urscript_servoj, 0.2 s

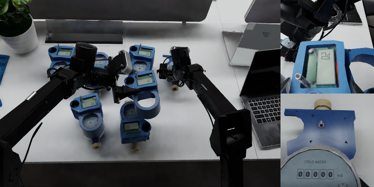R joints 17 132 111 -30 10 14, 578 -166 56, 60 0 -80, -1 -100 -1, 78. L joints -22 105 90 -22 49 33, 412 2 228, 18 -90 -39, -98 -20 1, 69. Camera -1 0 871, 50 -2 -87, 3 -100 4
servoj([0.3021, 2.3082, 1.9329, -0.5304, 0.1764, 0.2401]) # right
rq_move(28) # right
servoj([-0.3793, 1.8387, 1.5712, -0.3802, 0.8521, 0.5753]) # left
rq_move(55) # left

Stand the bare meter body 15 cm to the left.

servoj([0.3016, 2.3079, 1.9243, -0.5018, 0.1917, 0.2468]) # right
rq_move(77) # right
rq_move(116) # left
